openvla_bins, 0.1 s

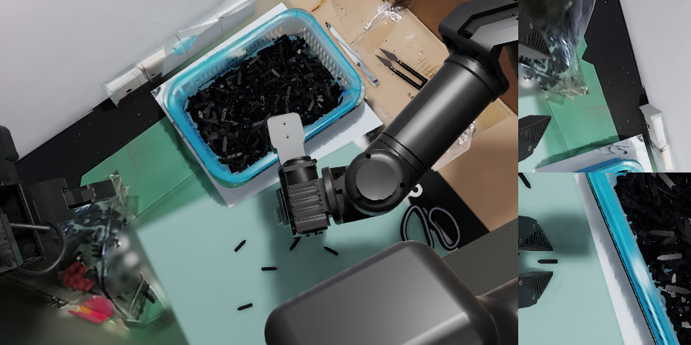R 69 72 993, 0 19 98, 98 -21 4, 26. L -267 41 878, 9 -3 100, 95 -31 -9, 70. Camera 1010, 0 -19 -98

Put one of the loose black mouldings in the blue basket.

128 127 129 129 128 128 60 128 128 128 128 128 128 165
